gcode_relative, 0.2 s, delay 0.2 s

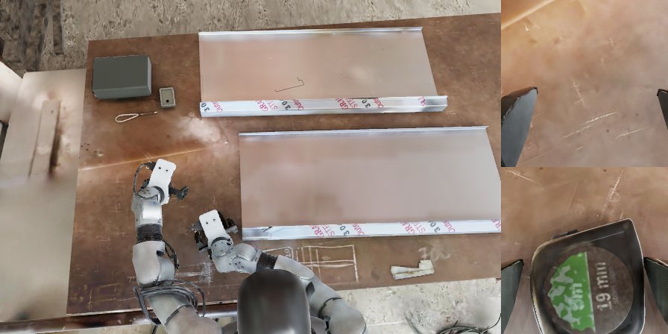R 303 139 32, 65 23 -72, 33 -94 0, 82. L 419 251 77, 56 -25 -79, -40 -92 0, 81. Camera 36 50 1126, 38 -2 -93, -4 -100 0

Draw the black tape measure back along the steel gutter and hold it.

T1 G91 G1 X0.6 Y0.9 Z-3.2
T2 G91 G1 X0.0 Y0.0 Z0.0 A0.0 B0.0 C0.0 S81.8
